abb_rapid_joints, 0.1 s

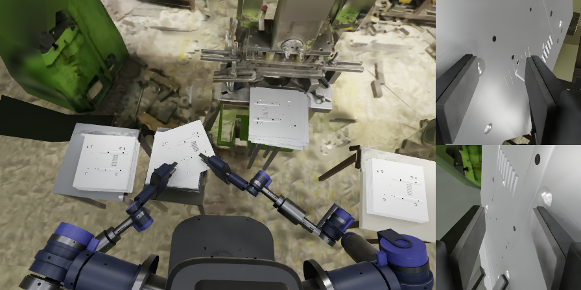R joints 119 -86 -131 -71 19 21 94, 477 118 134, 58 73 -36, -22 -28 -93, 31. L joints 103 78 -60 -111 21 42 -122, 424 253 133, 72 -37 -58, 52 -27 81, 31. Camera 71 50 1347, 36 0 -93, 3 -100 2
T_ROB_R: MoveAbsJ [119.1,-86.2,-131.3,-71.4,19.0,21.3,93.7], vmax, fine, tool0;
T_ROB_R: g_MoveTo 30.6;
T_ROB_L: MoveAbsJ [103.4,77.7,-59.9,-110.7,20.6,42.0,-121.9], vmax, fine, tool0;
T_ROB_L: g_MoveTo 30.7;

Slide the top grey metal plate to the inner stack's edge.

T_ROB_R: MoveAbsJ [117.9,-86.9,-130.7,-72.3,17.8,22.5,93.6], vmax, fine, tool0;
T_ROB_R: g_MoveTo 30.8;
T_ROB_L: MoveAbsJ [105.4,77.8,-60.4,-111.1,22.0,40.4,-122.1], vmax, fine, tool0;
T_ROB_L: g_MoveTo 30.8;
